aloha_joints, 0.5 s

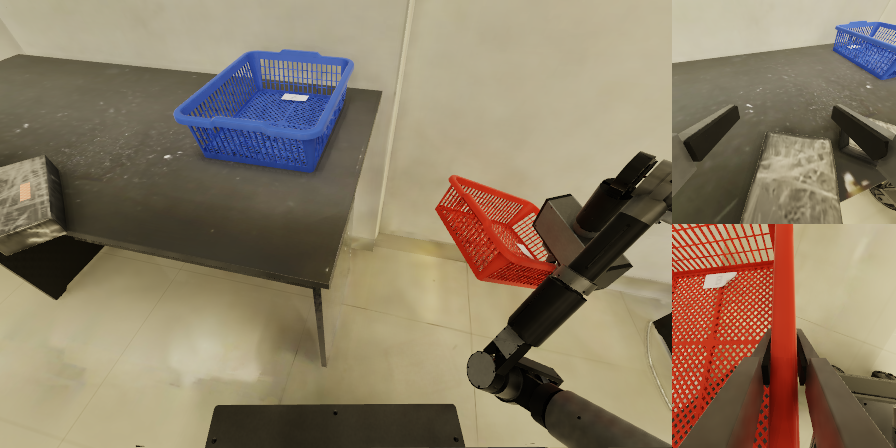R joints 132 -105 -65 -116 -52 130 30, 471 -450 548, 8 -20 -98, -99 -11 -6, 14. L joints -136 -49 57 -100 -70 113 24, 589 682 860, 76 -44 -47, -50 -86 -1, 82. Torso joints 139. Base. Camera 145 1 1071, 67 -1 -75, -1 -100 0
[-2.371, -0.861, 0.996, -1.747, -1.219, 1.975, 0.420, 1.00, 2.302, -1.827, -1.142, -2.026, -0.913, 2.272, 0.517, 0.17, 0.139, 0.000, 0.000, 0.000]

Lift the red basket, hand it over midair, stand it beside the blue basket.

[-2.371, -0.861, 0.997, -1.747, -1.219, 1.975, 0.420, 0.99, 2.692, -1.794, -1.346, -1.704, -1.277, 2.293, 0.561, 0.00, 0.139, 0.000, 0.000, 0.000]
